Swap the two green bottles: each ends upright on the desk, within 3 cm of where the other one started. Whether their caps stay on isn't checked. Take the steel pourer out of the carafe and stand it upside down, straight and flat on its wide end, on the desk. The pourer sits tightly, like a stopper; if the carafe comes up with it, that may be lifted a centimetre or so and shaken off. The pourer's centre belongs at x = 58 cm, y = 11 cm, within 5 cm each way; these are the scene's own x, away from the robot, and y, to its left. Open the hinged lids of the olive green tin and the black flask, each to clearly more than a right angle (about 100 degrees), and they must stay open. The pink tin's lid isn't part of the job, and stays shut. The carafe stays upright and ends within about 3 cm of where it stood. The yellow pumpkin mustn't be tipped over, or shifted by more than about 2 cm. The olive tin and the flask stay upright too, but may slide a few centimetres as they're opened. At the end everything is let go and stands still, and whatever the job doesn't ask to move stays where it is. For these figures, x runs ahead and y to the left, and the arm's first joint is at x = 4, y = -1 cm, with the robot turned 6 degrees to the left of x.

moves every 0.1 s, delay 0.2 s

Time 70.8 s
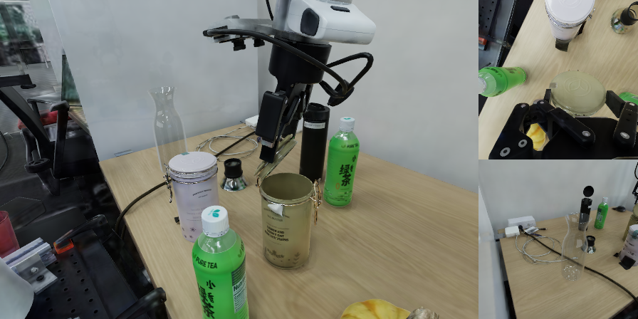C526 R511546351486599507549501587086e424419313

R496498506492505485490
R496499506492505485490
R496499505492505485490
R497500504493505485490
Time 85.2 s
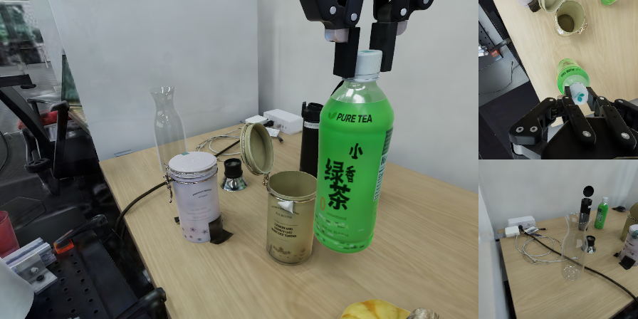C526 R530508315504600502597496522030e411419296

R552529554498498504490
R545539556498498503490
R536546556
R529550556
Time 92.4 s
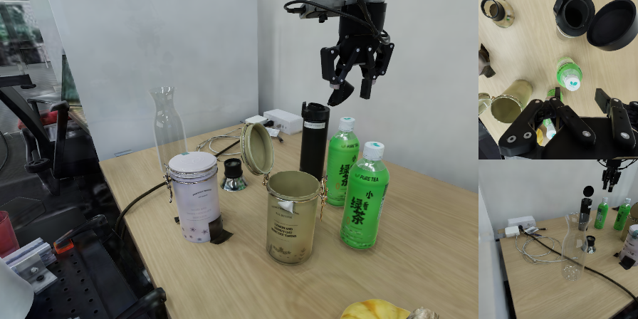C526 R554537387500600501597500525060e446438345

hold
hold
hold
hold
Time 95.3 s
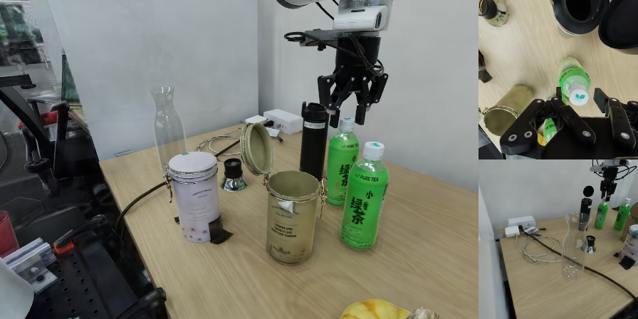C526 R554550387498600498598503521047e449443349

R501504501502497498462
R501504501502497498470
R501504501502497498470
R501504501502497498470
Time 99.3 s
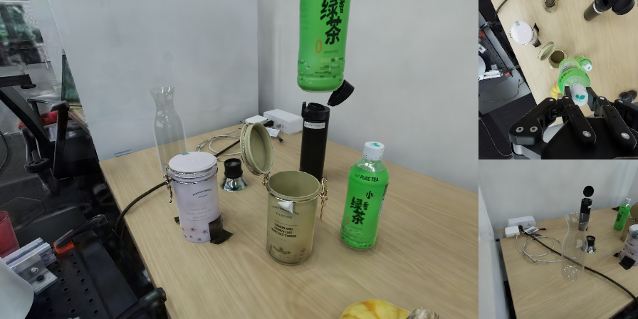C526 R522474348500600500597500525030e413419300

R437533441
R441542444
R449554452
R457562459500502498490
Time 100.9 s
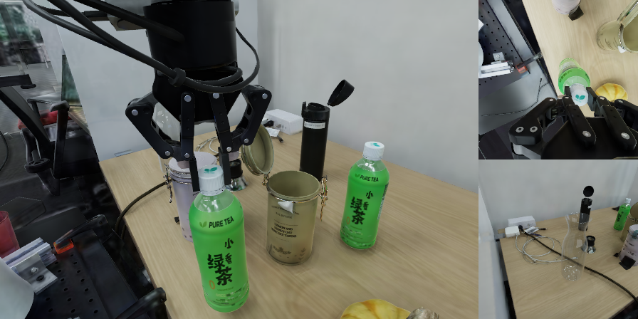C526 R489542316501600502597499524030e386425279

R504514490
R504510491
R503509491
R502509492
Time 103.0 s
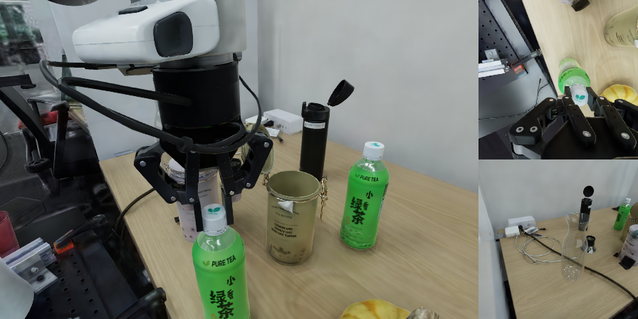C526 R489549313500600500597500523030e392423283

R501499500500500500530
R501499500500500500530
R501499501500500500530
R501499501500500500529
R501499501500500501520
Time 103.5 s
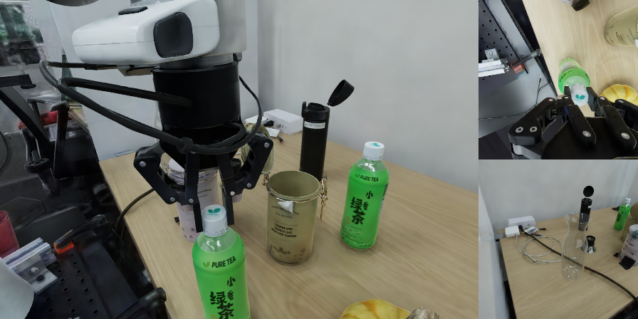C526 R489549313500600500597500523040e392423282

R501499501500500501511
hold
hold
hold
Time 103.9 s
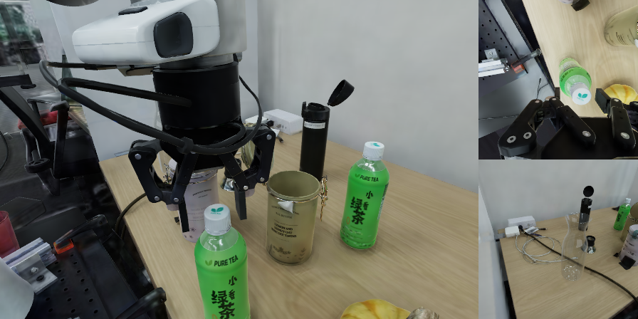C526 R489549313500600500597500523060e392423282

hold
hold
hold
hold
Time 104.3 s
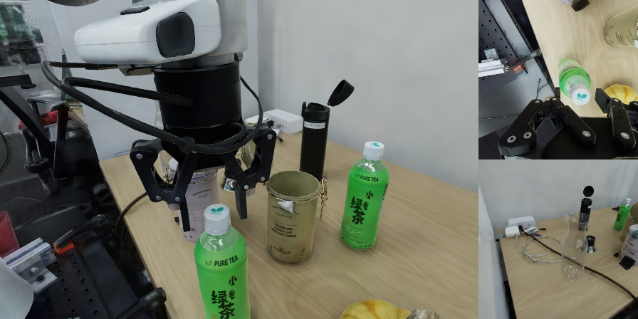C526 R489549313500600500597500524060e392423282

hold
R498495500
R498489500
R506475506
R514461512
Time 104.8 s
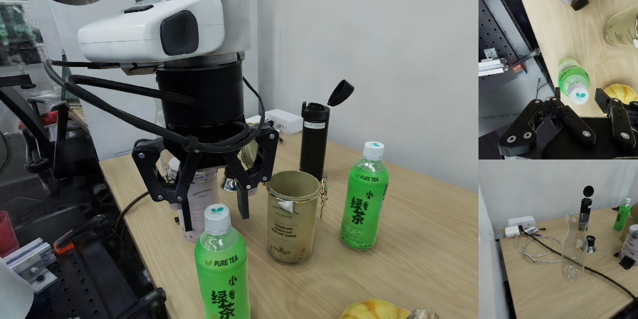C526 R490549313500600500597500523060e393423282

R535462527
R552469539
R565481546
R573492547e576483567
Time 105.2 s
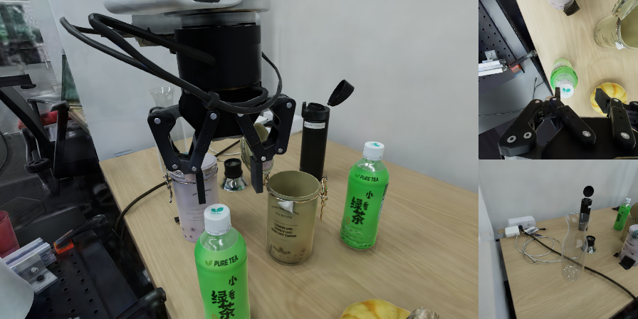C526 R498539319501600503597498523060e397422285

R580500545496500502500e581488582
R585504544495500501500
R588505545495499500500
R588505546495499500500
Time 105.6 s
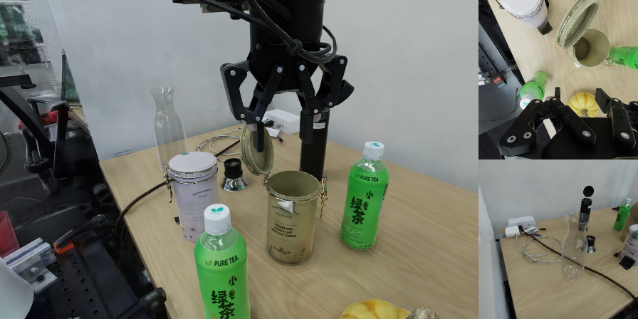C526 R516534335500600504597499523060e413419299

R583504543496499500500
R577503540496500501500
R563503532497500502500
R552503525498500502500
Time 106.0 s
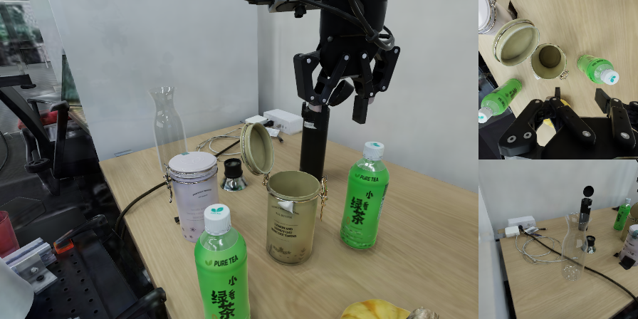C526 R539535350502600502597498523060e431422320

R536505514
R524506506
R514504499
R507501496
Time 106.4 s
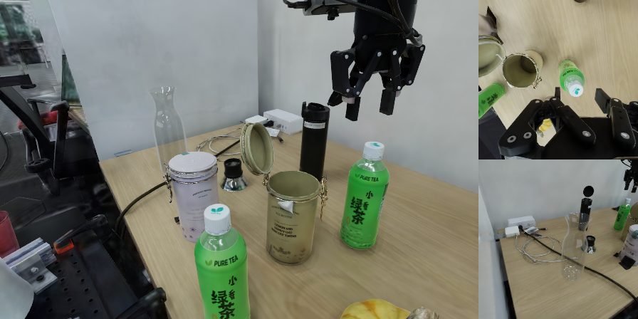C526 R552536358501600500597499524060e440429332

R503499495
R501498495
R500498496
R499499496
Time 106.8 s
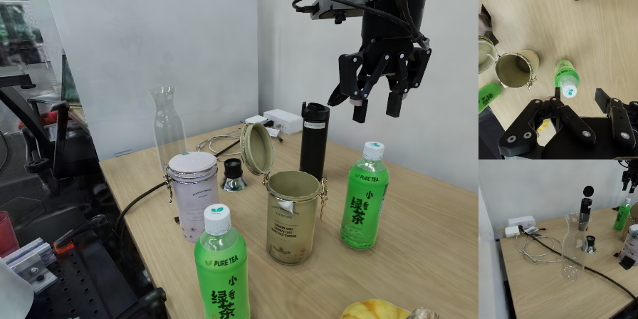C526 R553537358501600499597499524060e442430334

R499499496
R499499497
hold
hold
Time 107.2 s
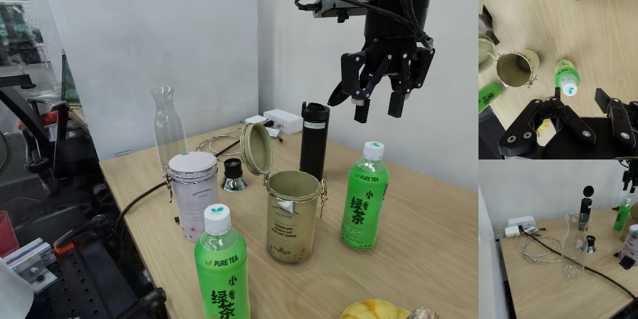C526 R554537357500600500597500524060e443430333

hold
hold
hold
hold
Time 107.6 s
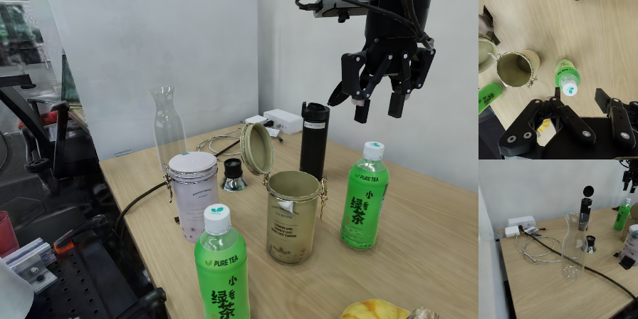C526 R553537357500600500597500523060e443430333

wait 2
R498505498
R497510495
R497519493
R497526492
R498529493
R502525495
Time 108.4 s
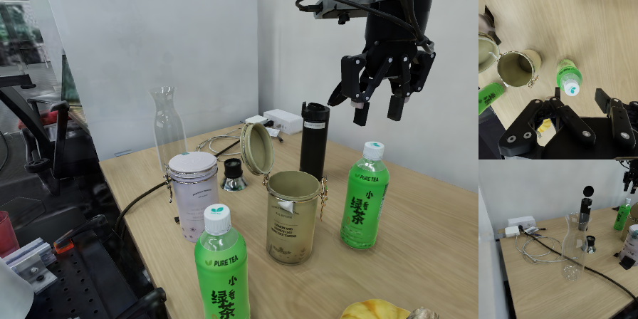C526 R552539356498600501597502523060e444431333

R504523496
R505521498499500497500
R505519498499500497500
R505519498499500497500
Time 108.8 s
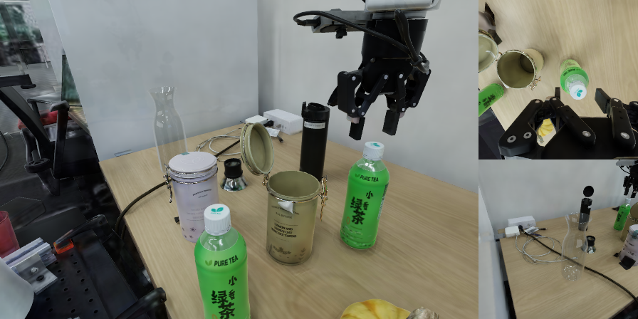C526 R551544355497600501597503523060e445431333

R505518498499500497500
R505518498499500497500
R505518498500500497500
R505515498500500497500
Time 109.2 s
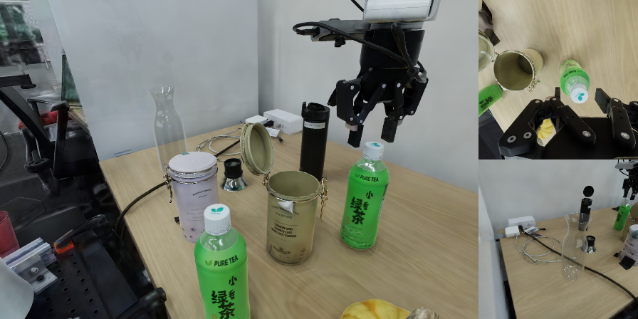C526 R551547355497600500597503523060e445432334

R505512498500500497500
R505510497499500497460
R505508498499500497460
R505508498499500497460
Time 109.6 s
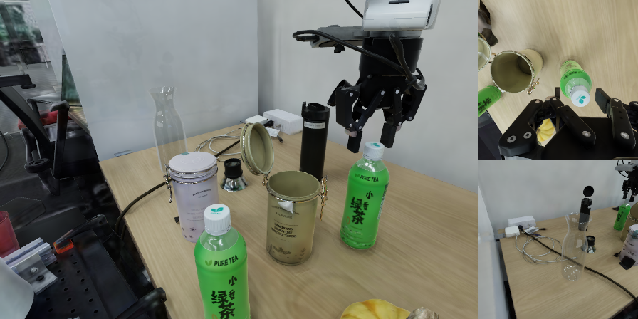C526 R551549355497600501597503523056e446433335

R505508498499500497460
R505508498499500497462
R505508498499500497470
R504508498499500497470
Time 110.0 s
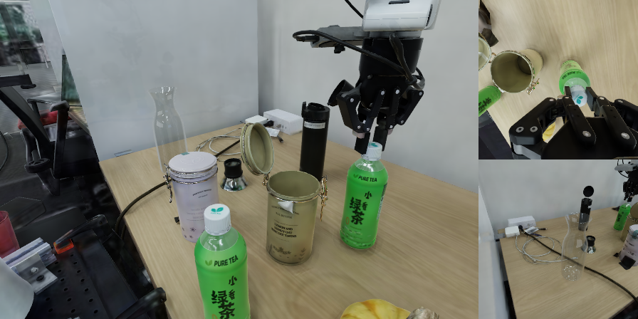C526 R551549355497600501597502523029e446433335

R503508498499500498470
R502508498
R501507498
R501507498
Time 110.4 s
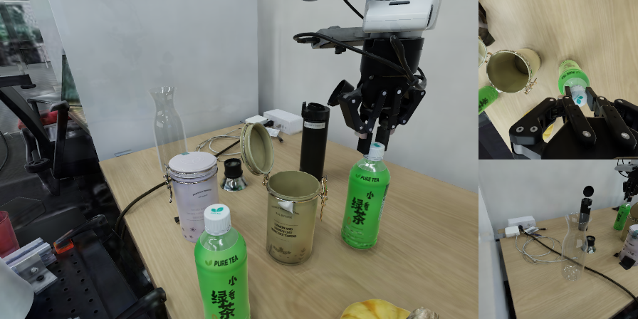C526 R552549355499600501597501523029e446433335

R501507498
R501507498
R501507498
R501507498
R501507498
R501507498
R501508498
R501507498
R501507498
R501502498
R500497499
R501489514
R502480529
R503479551
R503479567
R503484575
R505489576497502502490
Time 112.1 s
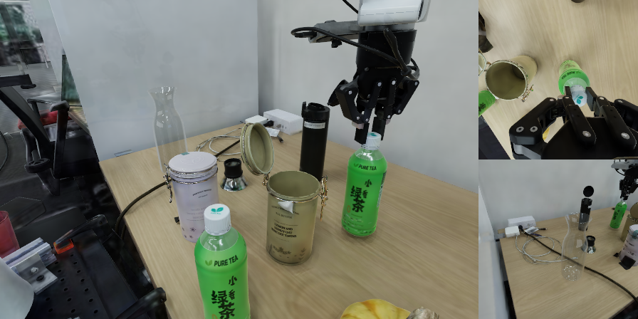C526 R553544369501600503597498525029e446434338

R506504557496502502490
R507516538496502502490
R506518518497503502490
R505514506497503502490
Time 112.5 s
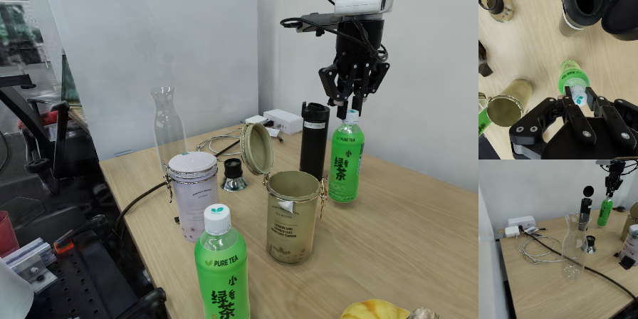C526 R553544386501600502597498526029e447437343

R505506502498503501490
R504500502499503501490
R502501500499503501490
R502501500499503501490
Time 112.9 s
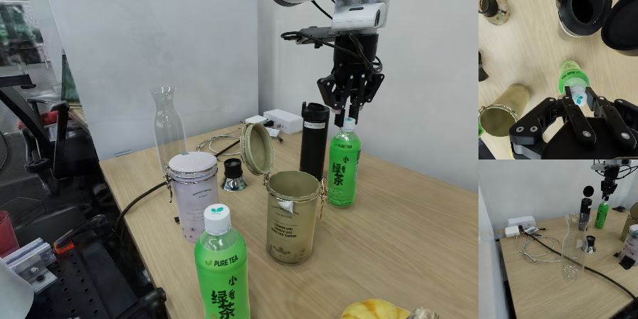C526 R553549388501600501597499526029e448440346

R502501500499503501490
R502501501499503501490
R502501501499503501490
hold
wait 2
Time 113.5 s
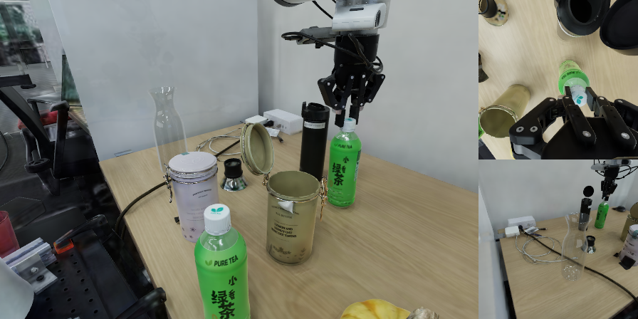C526 R554549388501600501597499525029e449440346

hold
hold
hold
R499501499499500500531
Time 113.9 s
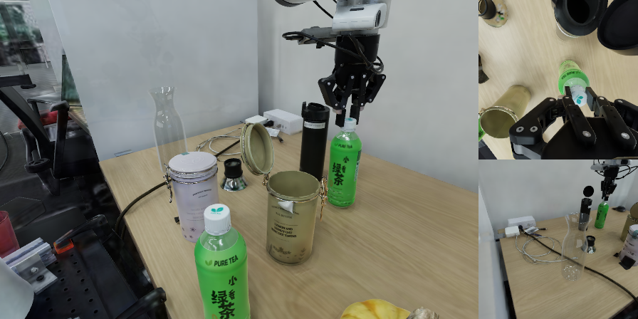C526 R554549388500600501597500523029e449441347

R499500499499500500531
R498500499500500500530
R499499500500499500523
R499495500500499500514
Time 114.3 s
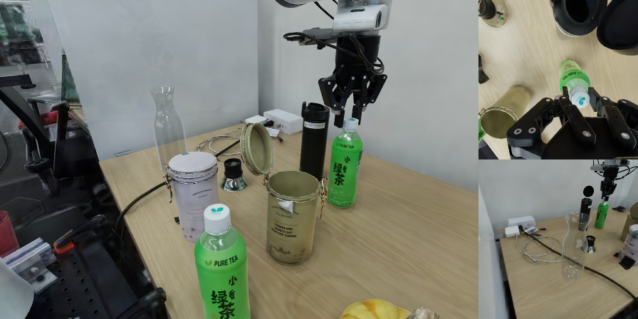C526 R554550388499600500597501523046e450442347

R500493501500499499505
R500492501
R499492500
R499492500
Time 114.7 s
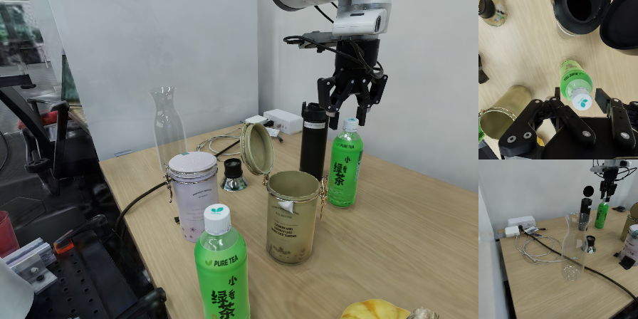C526 R554551388499600500597501523060e450442347

R499493500
R499493500
R499493500
R499493500
R499486500501499499504
R499480500
R498462500500499500515
R496446499500499500512
R494437499500499500518
R494435497500499500510
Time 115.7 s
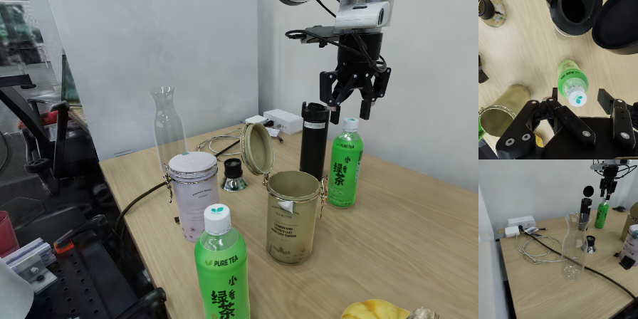C526 R555545388499600500597500523075e449441346

R493448496499500500512
R493462495
R494479495
R494490495
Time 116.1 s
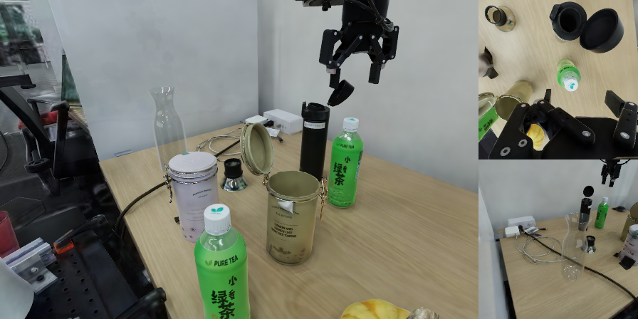C526 R555529389499600502597500523088e447438344

R495495495
R495496495
R496496495
R496496495
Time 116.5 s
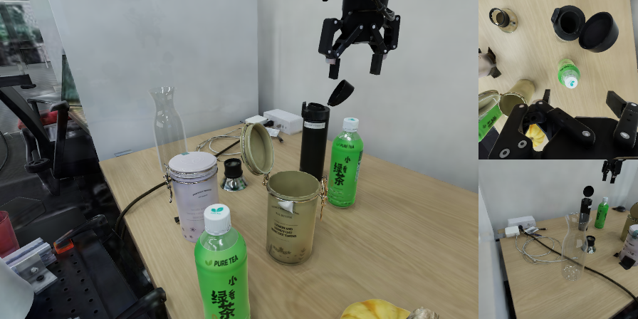C526 R555527389499600501597500523088e446437343

R496496495
R496496495
R496496495
R496496497
R495496498
R496496498
R496497498
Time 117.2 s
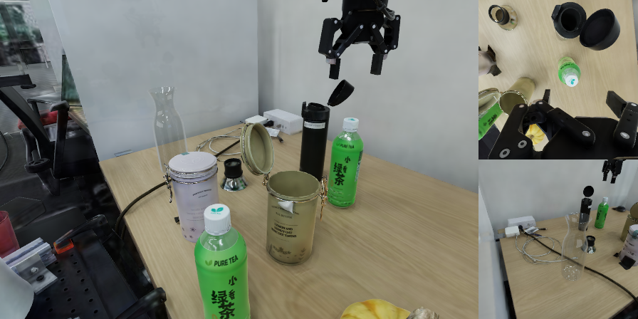C526 R555527388500600499597500523088e446437343

R496498498
R496498498
R496498499
R496498499
R496498499
R496498498
R496498498
R496498498
R497499499
R497500499
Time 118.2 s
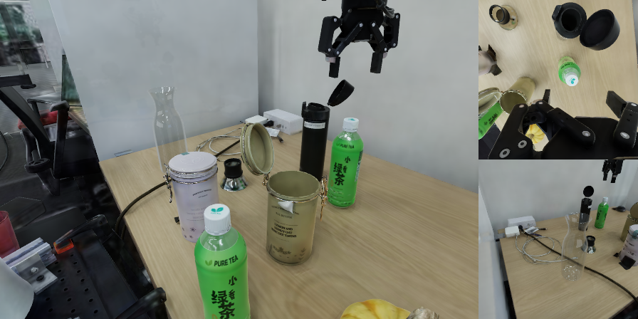C526 R555526388500600499597500523088e446437343

R497500499
R497500499
R497500499
R497500499
R498500499
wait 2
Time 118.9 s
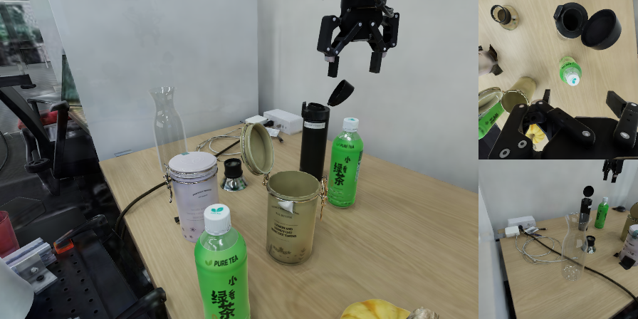C526 R554526388499600499597501523088e446436343

hold
hold
hold
hold
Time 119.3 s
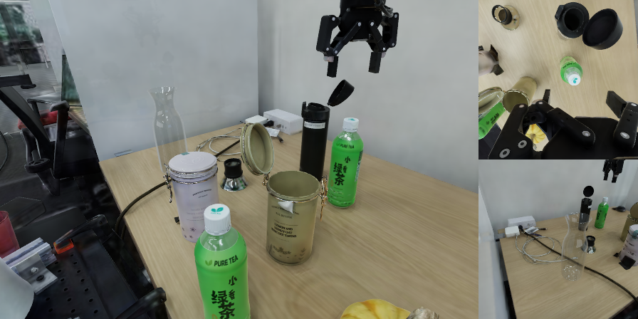C526 R553526387499600499597501523088e445436342

hold
hold
hold
hold
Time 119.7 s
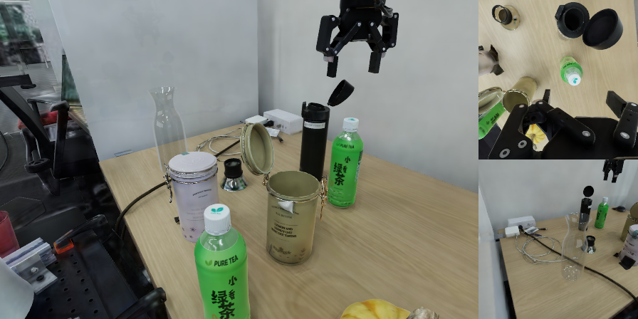C526 R553526387499600499597501523088e445436342

done
